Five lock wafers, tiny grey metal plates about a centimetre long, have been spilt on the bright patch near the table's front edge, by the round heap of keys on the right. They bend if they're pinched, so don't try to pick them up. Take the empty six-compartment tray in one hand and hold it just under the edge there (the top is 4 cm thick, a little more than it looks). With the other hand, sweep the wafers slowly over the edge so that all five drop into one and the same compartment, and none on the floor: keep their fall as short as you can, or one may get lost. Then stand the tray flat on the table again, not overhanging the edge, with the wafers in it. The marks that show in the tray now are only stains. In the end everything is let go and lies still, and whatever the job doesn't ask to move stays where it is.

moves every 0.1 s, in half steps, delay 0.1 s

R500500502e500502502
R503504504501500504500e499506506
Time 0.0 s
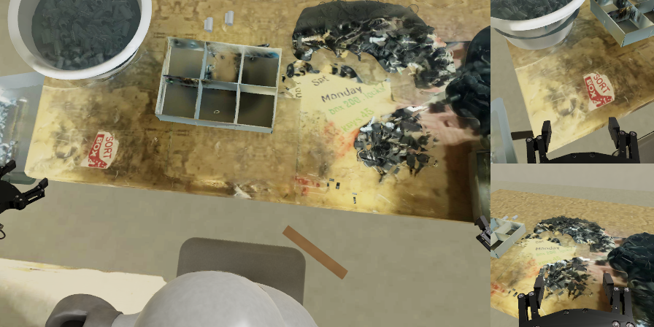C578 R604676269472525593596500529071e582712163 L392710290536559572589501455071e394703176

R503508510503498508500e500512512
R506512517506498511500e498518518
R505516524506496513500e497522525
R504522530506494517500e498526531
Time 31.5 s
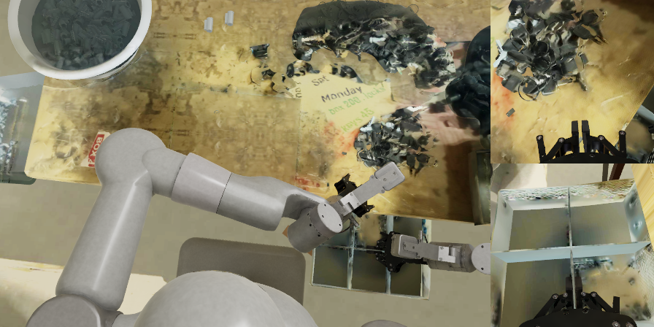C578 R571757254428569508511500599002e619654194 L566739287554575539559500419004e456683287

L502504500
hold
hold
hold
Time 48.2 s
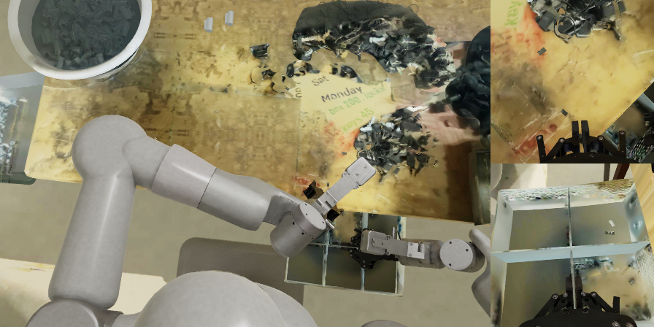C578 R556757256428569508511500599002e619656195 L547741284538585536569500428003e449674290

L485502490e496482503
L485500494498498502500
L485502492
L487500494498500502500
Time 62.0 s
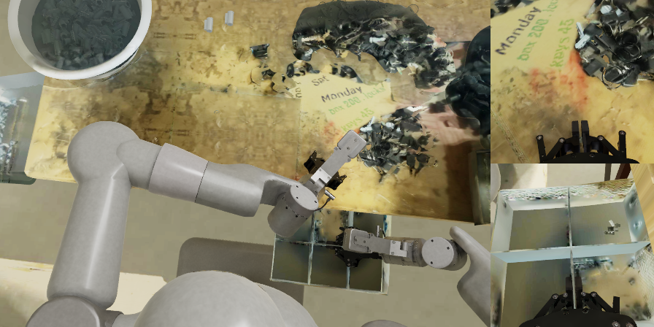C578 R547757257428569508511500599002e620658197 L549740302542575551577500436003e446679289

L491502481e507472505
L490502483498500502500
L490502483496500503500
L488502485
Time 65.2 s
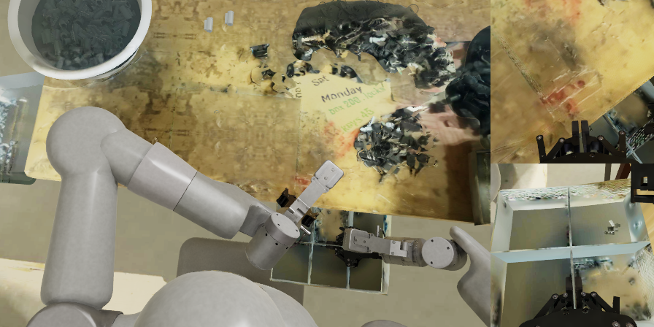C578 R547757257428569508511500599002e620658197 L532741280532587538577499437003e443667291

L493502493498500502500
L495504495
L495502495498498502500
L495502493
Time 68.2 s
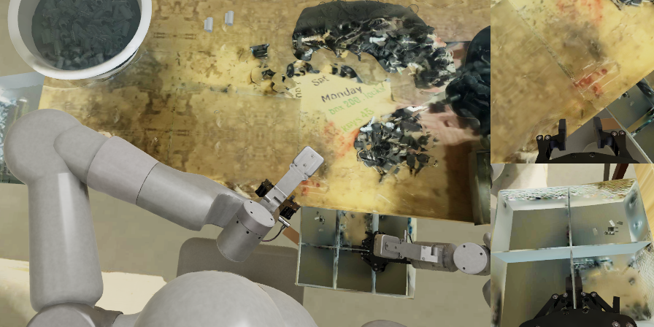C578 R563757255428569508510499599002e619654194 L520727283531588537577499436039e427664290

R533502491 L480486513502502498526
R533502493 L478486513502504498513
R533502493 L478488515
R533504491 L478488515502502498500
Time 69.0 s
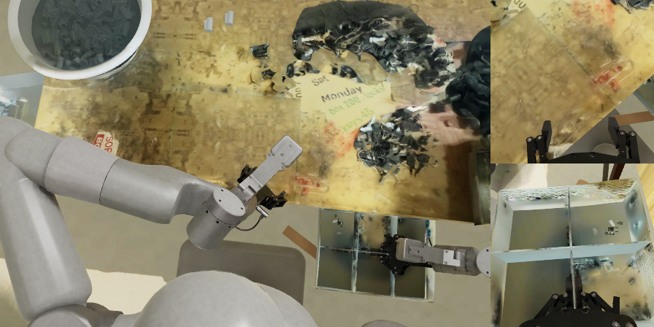C578 R573758253428569508510499599002e618653193 L512723288536585538574499432070e413657286

R532502486 L476492515502502498500
R521502491 L487496508e476480487
R518502487 L485494508502502498500e476478485
R519500479 L480492513504504497500
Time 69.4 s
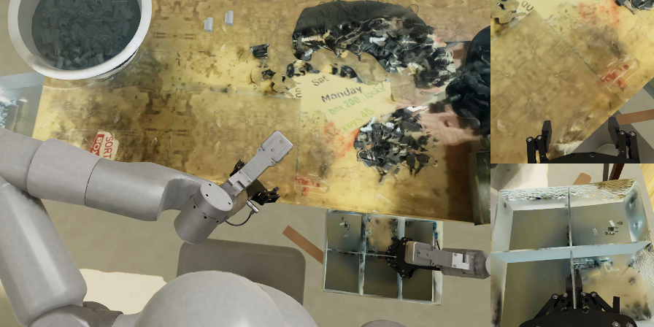C578 R577758251428569508510499599002e618652193 L508721290538585538572498431070e407655283

R525502474 L474492518502504498500
R518502483 L485498508
R518500483 L485496510502502498500
R519500479 L481492511
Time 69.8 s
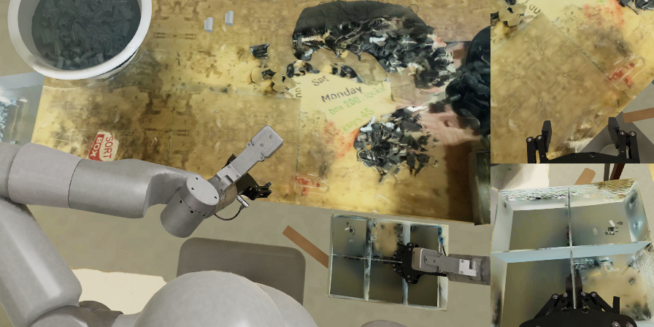C578 R580758248428569508510499599002e618651192 L505720293540583538570498429070e400654279

R519492479 L476492513502502498500
R514484484 L480492513
R509476491 L478492513502502498500
R503472495 L478490515504504497500
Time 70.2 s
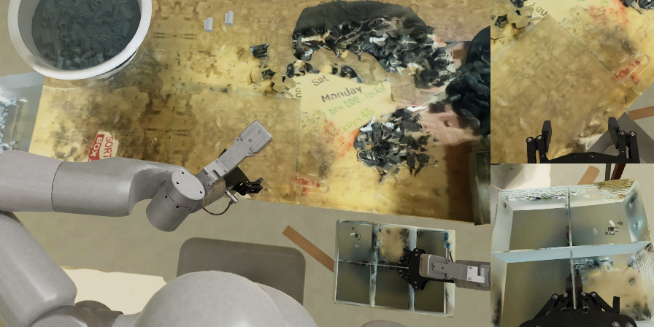C578 R583756245428569508510500599002e617649191 L500718295542582538569498428070e394655275

R504470499 L478490515503504495500
R504482499 L487494508
R504482499 L485496508502502498500
R502474500 L481492511
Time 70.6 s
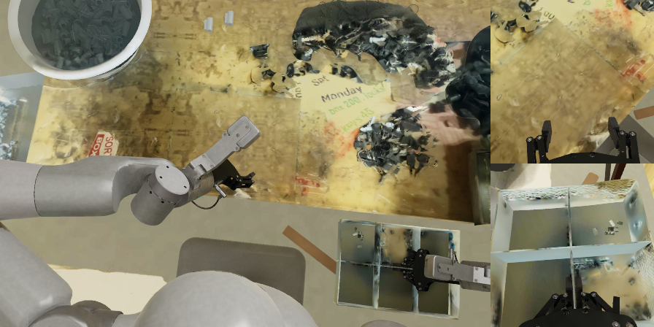C578 R583751245428569508510500599002e616646189 L496716297545581539567499426070e388656270

R502470502 L476490515502502498500
R504470499 L478490517503504495500
R504470499 L476490515
R504470499 L476492515502502498500
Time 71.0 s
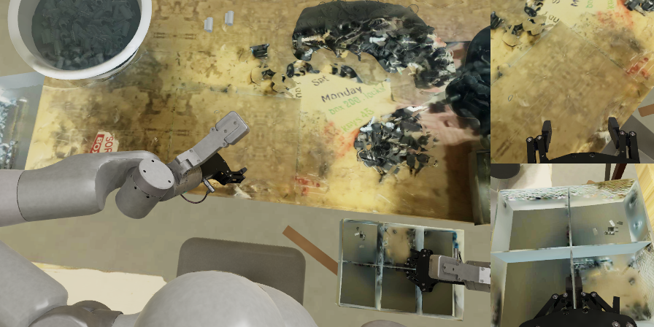C578 R583745245428569507510500599002e614643186 L492715300547579538565499424070e383657264

R502482500 L487494512
R502482500 L485494510502502498500
R502474500 L481492511
R504470499 L474492518501502496500
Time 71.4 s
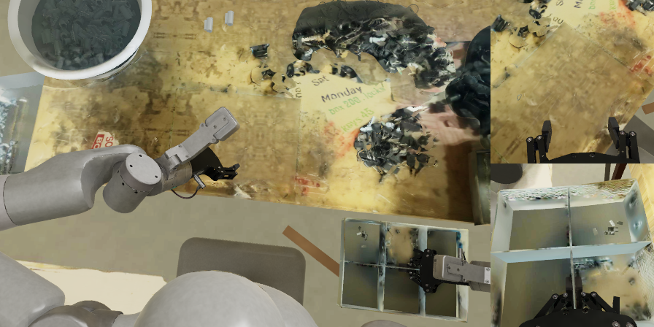C578 R583741245428569507510500599002e613640185 L488713302549578539563499422070e379658259

R504470499 L476490517501504496500
R502470500 L474492516502502498500
R502482500 L485494510
R504482499 L487496510502502498500
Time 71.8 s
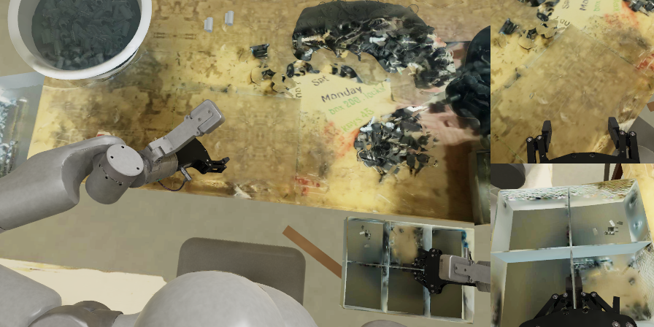C578 R583735245428569508510500599002e611637183 L484711305552576539561499421070e375659253

R502474500 L483494510
R502470500 L476494513502502498500
R500472502 L478492515501504496500
R501472506e490480503 L476492515501502496500
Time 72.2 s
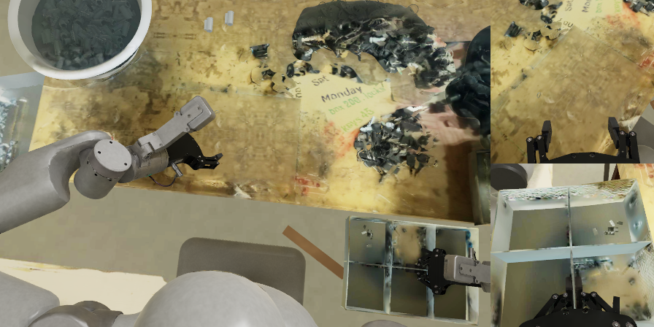C578 R583730245428569507510500599002e609635181 L480710307554575538558499419070e373660249

R498476512e495482507 L476492515502502498500
R493484511 L478492513
R490486515 L478492515502502498500
R489488520 L476490517503504495500
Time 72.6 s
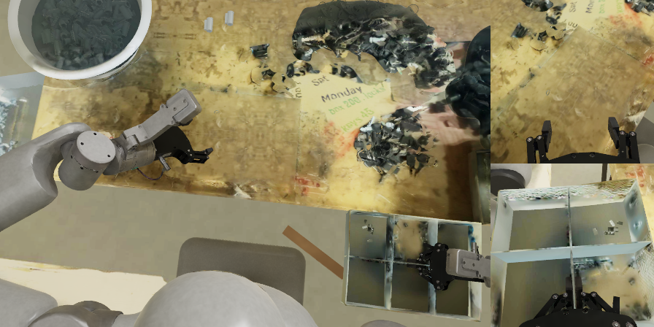C578 R582726248429569508510499599002e608633182 L476708309556574538557499418070e371661245

R487490522 L476490515
R485490520 L478492515502502498500
R485490522 L480492515504504497500
R487492522 L480490515
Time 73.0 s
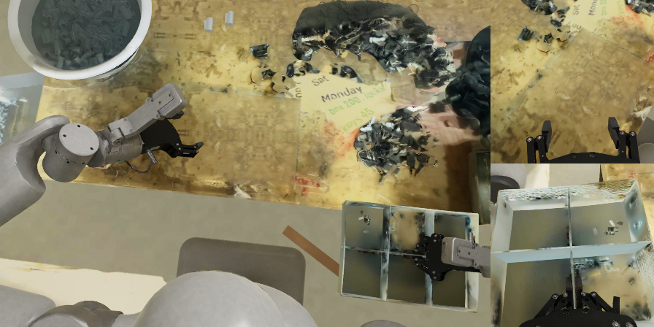C578 R579724252429570508511499599002e609634182 L472706312559572537554500416070e370662241

R487492522 L480492513502502498500
R483492521 L487496510
R481492521 L495498505
R481494521
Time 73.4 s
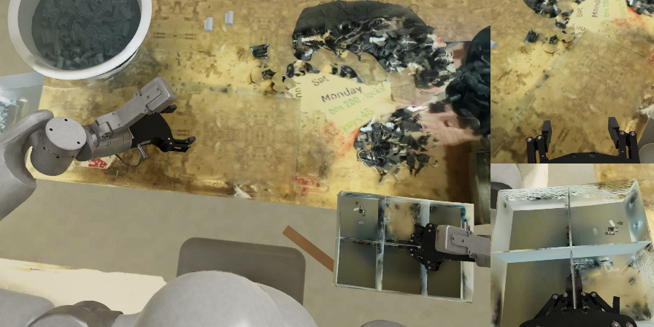C578 R577722257429570508511500599002e610636184 L468705314560571537553500415070e369662239

R483494523
R483494523
R481494523
R481496523
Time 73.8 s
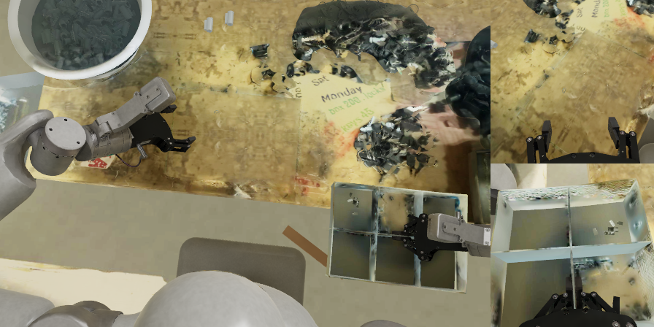C578 R573721262429570508511500599002e612638186 L468705314560571537553500415070e369662239

R481498521
R478500519
R478500519
R478500519
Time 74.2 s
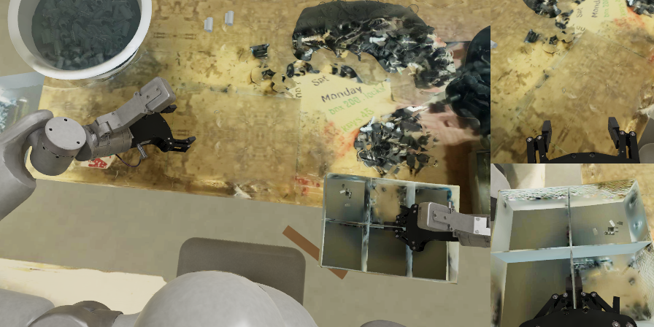C578 R568720267429570508511500599002e614641188 L468705314560571537553500415070e369662239

R478500519
R478502519
R478502519
R478500517
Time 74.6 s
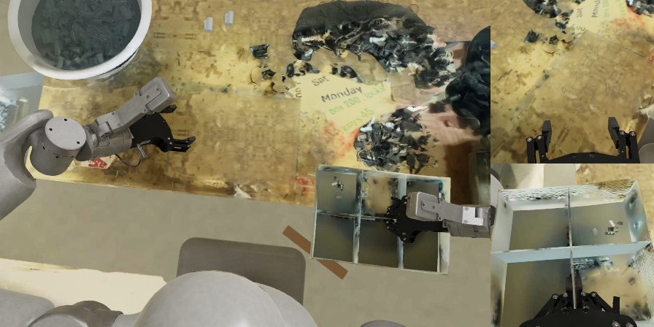C578 R564720271429570508511500599002e616645191 L468705314560571537553500415070e369662239

R478500517
R478502519
R476502519
R476502519
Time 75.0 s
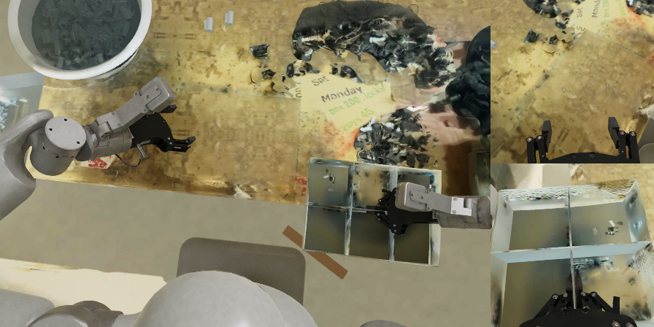C578 R561720274429570508511500599002e618649193 L468705314560571537553500415070e369662239

R476502519
R476502519
R476502517
R476502517
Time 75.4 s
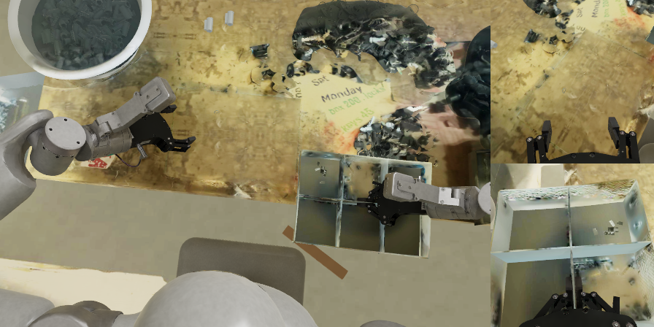C578 R556721278429570508511500599002e619654197 L468705314560571537553500415070e369662239

R476500519
R476500519
R479500521
R479500521
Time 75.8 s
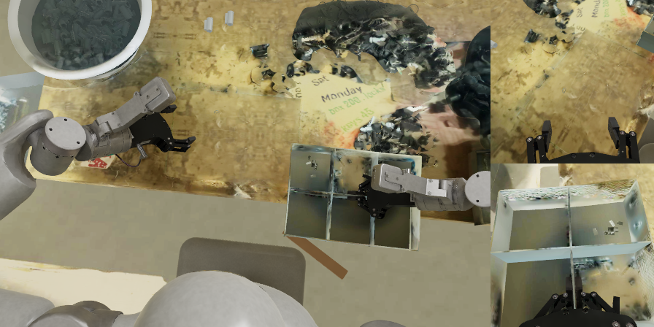C578 R551721282429570508511500599002e620661201 L468705314560571537553500415070e369662239

R479498521
R477498521
R477498521
R478498519
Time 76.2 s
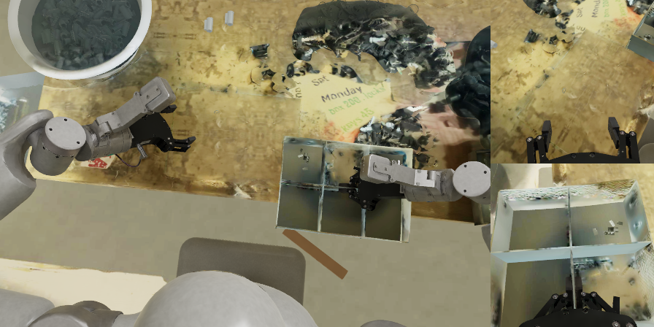C578 R547722286429570508511500599002e621668205 L468705314560571537553500415070e369662239

R479498521
R479498521
R477496521
R479498521
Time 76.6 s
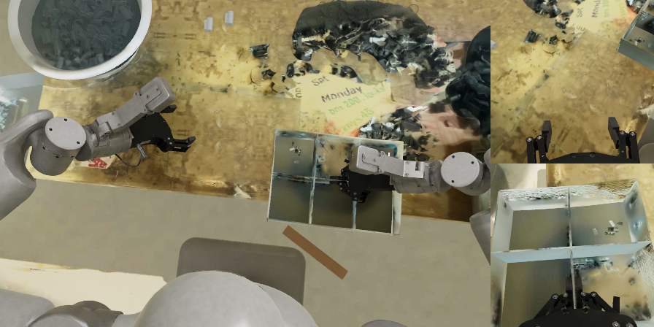C578 R543722290429570508511500599002e620674210 L468705314560571537553500415070e369662239

R477498521
R477500521
R477500521
R478500519
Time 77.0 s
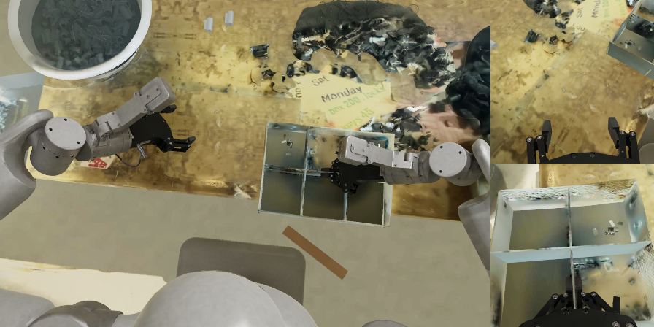C578 R538722294429570508511500599002e619680216 L468705314560571537553500415070e369662239

R478498519
R478498519
R478498519e494502529
R479500521e494498529
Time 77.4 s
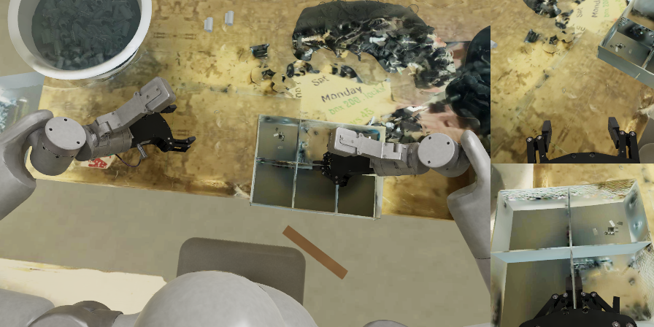C578 R533722298429570507510500599002e617684222 L468705314560571537553500415070e369662239

R481496525
R479496523
R479500521
R479502521
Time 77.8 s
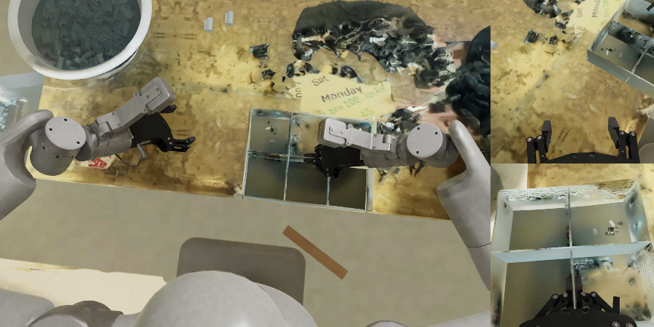C578 R529722302429570508510500599002e615684227 L468705314560571537553500415070e369662239

R479502521
R479502521e492496527
R479506521e493492525
R481506521
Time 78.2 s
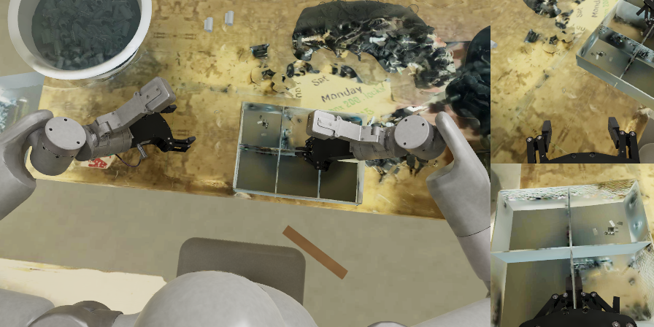C578 R525723306429570508511500599002e613686232 L468705314560571537553500415070e369662239

R482506519
R489506512
R491510509
R491512511
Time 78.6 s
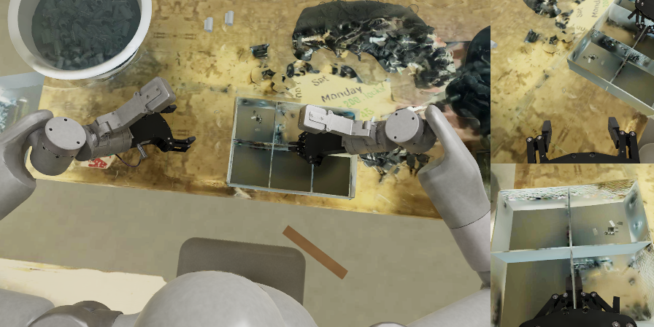C578 R521725309428569508510500599002e611687236 L468705314560571537553500415070e369662239

R489514512
R489512510e496494513
R493510507e499490510
R497506508
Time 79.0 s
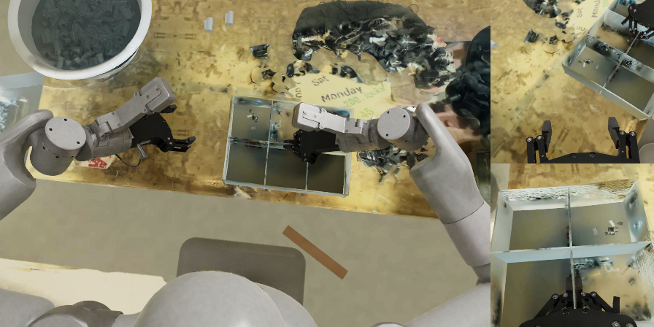C578 R519727310429570507510500599002e610687238 L468705314560571537553500415070e369662239

R497508508
R495510507
R495510505
R497510505
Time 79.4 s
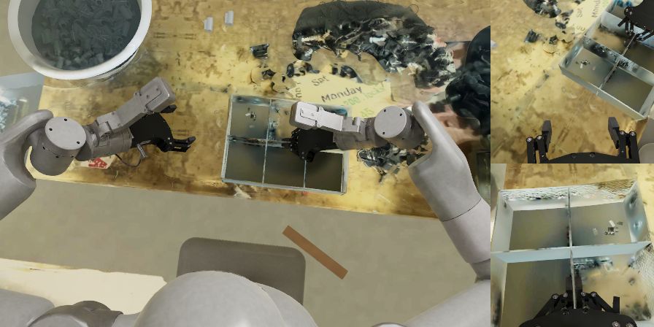C578 R519729311429570508510500599002e610687239 L468705314560571537553500415070e369662239

R498510502
R500510502
R500510500
R500510500
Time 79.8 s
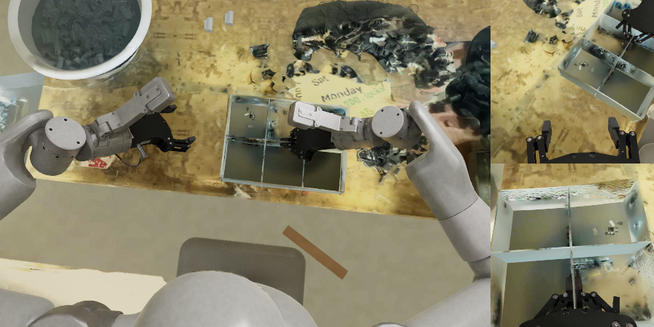C578 R518730312428569508510500599002e609687240 L468705314560571537553500415070e369662239

R500510500e502490502
R500508502e502490502
R505504503
R505504503
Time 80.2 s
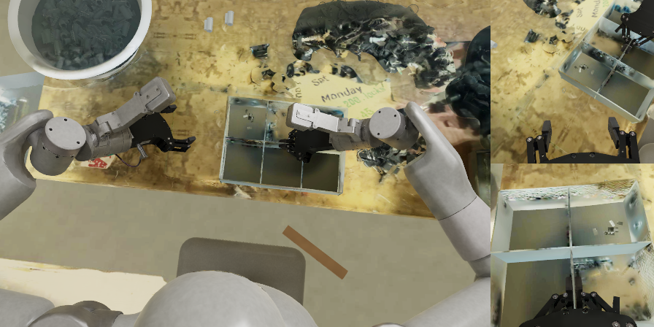C578 R517732312428569507510500599002e610687240 L468705314560571537553500415070e369662239

R504506501 Le500490498
R504508501 Le500490498
R504510501
R502510502
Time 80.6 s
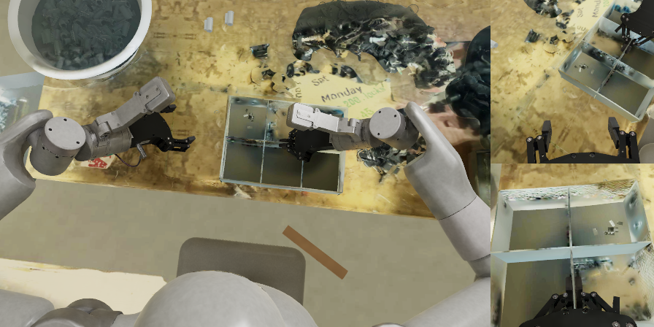C578 R518732312428569508510500599002e610687240 L468705314560571538553500415070e369661238

R502508500
R502506500
R502506500
R502504500
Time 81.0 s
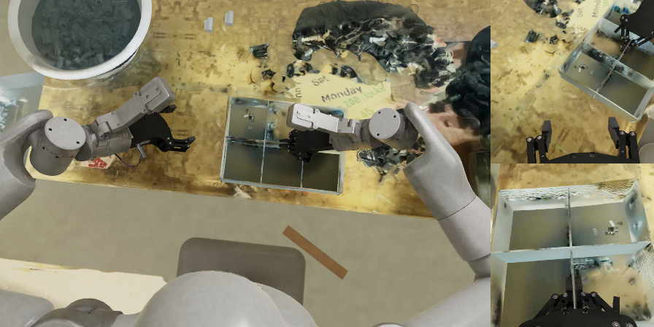C578 R518733312428569508510500599002e610687240 L468705314560571537553500415070e369661238

R502504500
R502504500
R502504500
R502504500
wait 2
R502502500500500500517
R500502500500500500517
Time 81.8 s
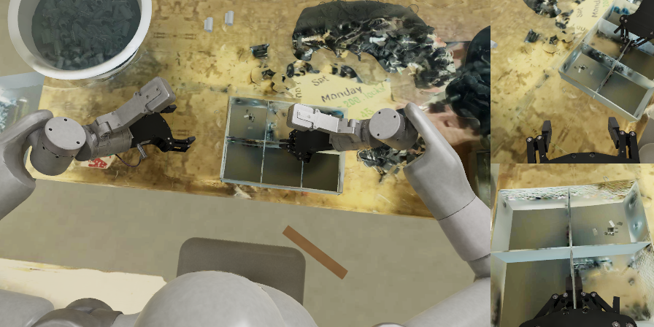C578 R518733312428569508510500599003e610687240 L468705314560571537553500415070e369661238

R502502500500500500513
hold
hold
hold
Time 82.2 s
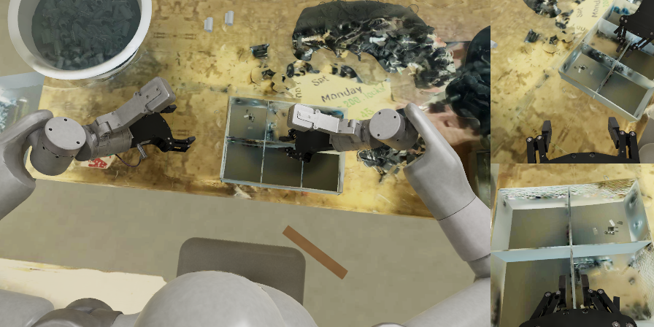C578 R518734312428569508510500599017e610687240 L468705314560571537553500415070e369661238

hold
R502488500500500500537
R506476499500500500537
R508468499500500500525
R508466499500500500507
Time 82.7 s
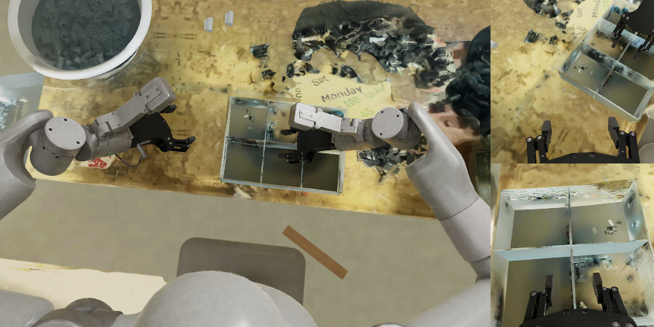C578 R519731312429570508511500599050e610686239 L468705314560571537553500415070e369661238

R506466501
R506466501
R506466499
R506468499
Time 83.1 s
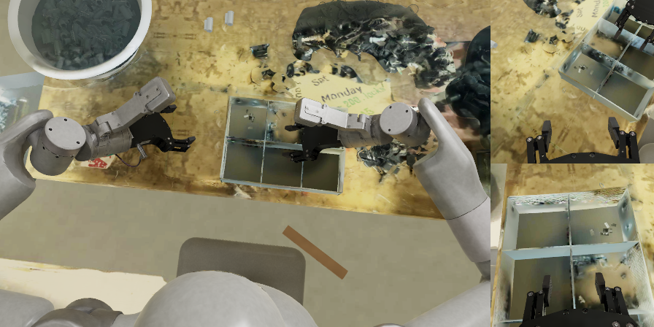C578 R521726312429570507511500599053e611684239 L468705314560571537553500415070e369661238

R504474499
R502480500
R500488498e504484499
R498494498e504486499
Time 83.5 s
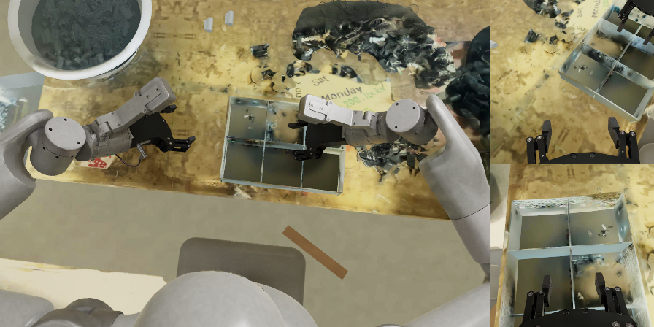C578 R522722312429570507511500599053e611683239 L468705314560571537553500415070e369661238

R500496502
R498494500
R498496500
R498496500
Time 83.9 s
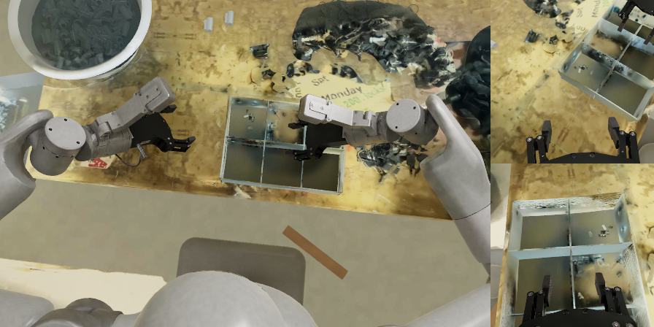C578 R522722312429570508511500599053e612681239 L468705314560571537553500415070e369661238

hold
hold
hold
hold
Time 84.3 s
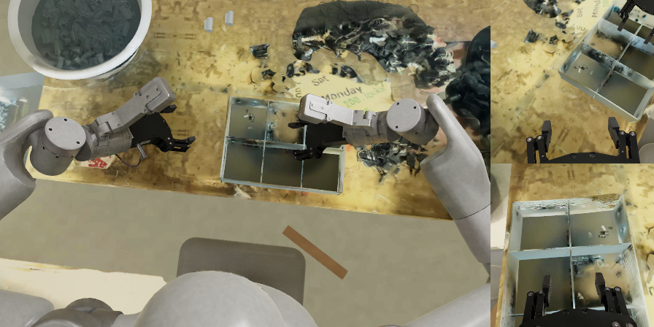C578 R522721312429570508511500599053e612681239 L468705314560571537553500415070e369661238

hold
hold
hold
hold
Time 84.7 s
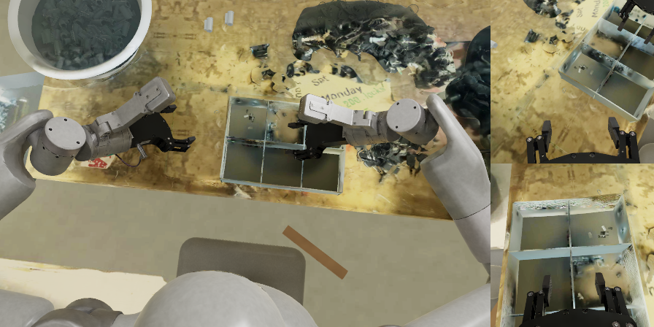C578 R522721312428569508511500599053e612681239 L468705314560571537553500415070e369661238

hold
hold
hold
hold
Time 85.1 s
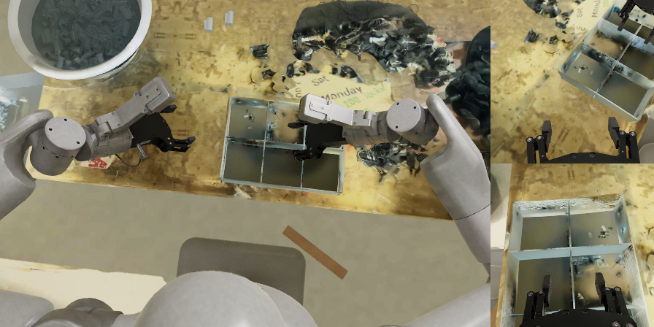C578 R522721312428569508511500599053e612681239 L468705314560571537553500415070e369661238

done
